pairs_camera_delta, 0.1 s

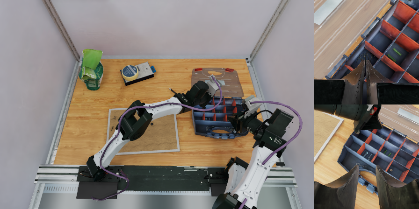R 323 53 819, -45 -49 75, 87 -45 23, 30. L 276 -30 1015, 74 -20 64, 56 72 -42, 2. Camera 969, -2 -49 -87

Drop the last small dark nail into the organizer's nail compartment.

R: position x=+0 y=+0 z=+0 rotation rx=-0.2 ry=+0.0 rz=+0.1 grip=+1 | L: position x=+7 y=-12 z=-10 rotation rx=+2.1 ry=+2.3 rz=-1.9 grip=-2
